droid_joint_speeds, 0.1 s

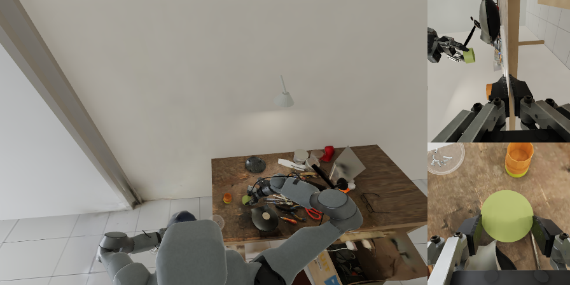R joints -109 -33 44 96 69 -7 -38, 460 -281 123, 17 43 -88, 93 -37 0, 55. L joints 13 -51 85 -72 48 -13 -57, 380 -24 4, 24 -97 0, 0 0 -100, 4. Camera -97 -57 1250, 70 -4 -72, -9 -100 -3

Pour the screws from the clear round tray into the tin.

[0.00, 0.00, 0.00, 0.00, 0.00, 0.00, 0.00, 0.60, -0.07, 0.08, 0.00, -0.18, -0.03, 0.02, 0.11, 1.00]
